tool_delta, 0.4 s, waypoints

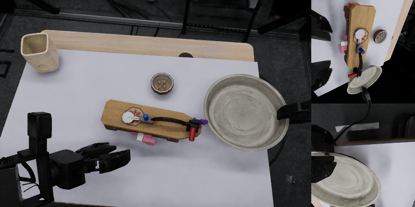R 361 657 253, -55 83 8, -82 -56 10, 7. L -90 605 145, 69 59 42, 72 -58 -37, 43. Camera 759, 0 91 41, 100 0 0

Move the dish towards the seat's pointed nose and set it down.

R518476533500501498493 L500500500500500500501
